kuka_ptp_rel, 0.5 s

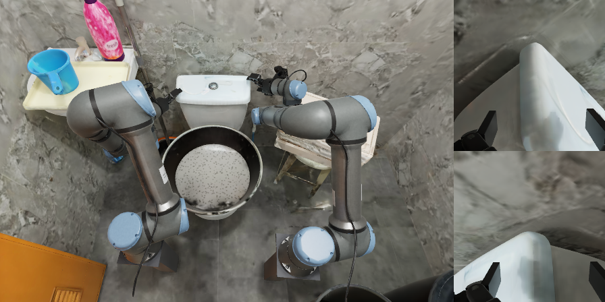R joints -74 -135 -92 13 114 46, 797 -102 729, 61 60 -51, -1 -64 -76, 87. L joints -65 -128 -123 43 47 -36, 685 274 731, 87 -35 -34, 5 -64 77, 87. Camera -179 -32 1666, 51 3 -86, 7 -100 1

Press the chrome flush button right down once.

R: PTP_REL {A1 -0.92, A2 3.37, A3 -3.15, A4 -0.45, A5 0.76, A6 -0.57}
R: GRIP(87.6)
L: PTP_REL {A1 0.82, A2 3.83, A3 -3.59, A4 -0.59, A5 -0.74, A6 0.52}
L: GRIP(87.6)
